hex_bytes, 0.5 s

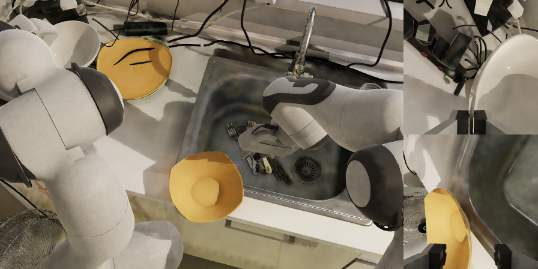R 133 1112 508, -66 71 -26, 67 71 22, 45. L -418 985 719, 35 88 33, 64 -48 60, 4. Camera 1415, 0 89 46, 100 0 0

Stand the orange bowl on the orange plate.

7F18038038077FA804697800800800800800800FFF
